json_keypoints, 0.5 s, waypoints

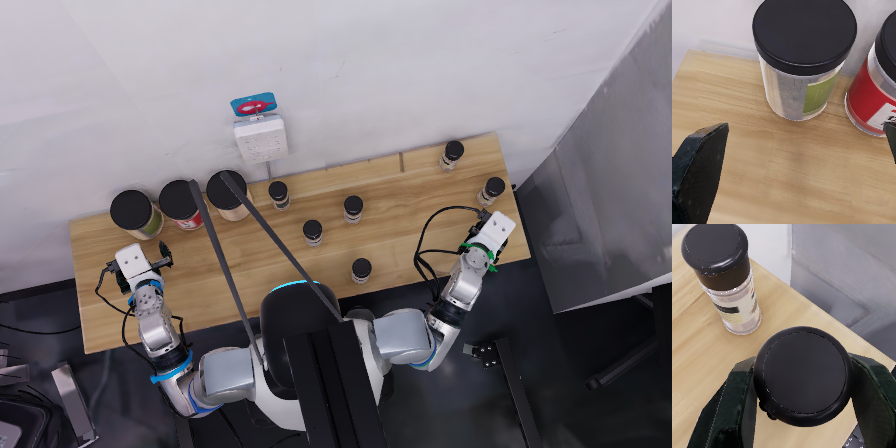R 188 -413 109, 51 -58 -63, -75 -66 1, 40. L 281 308 154, 81 16 -57, 19 -98 0, 79. Camera -51 -25 1507, 22 -5 -97, -21 -98 0
{"right": {"points": [127.3, -342.5, 184.7, 211.0, -392.5, 108.5, 165.9, -432.5, 109.0]}, "left": {"points": [183.7, 289.4, 222.5, 290.1, 259.5, 154.4, 271.2, 356.7, 154.2]}}

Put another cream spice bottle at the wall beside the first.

{"right": {"points": [127.4, -344.0, 189.5, 197.3, -407.5, 114.7, 182.3, -420.7, 114.6]}, "left": {"points": [183.8, 289.2, 222.7, 290.2, 259.1, 154.4, 271.1, 357.0, 154.3]}}
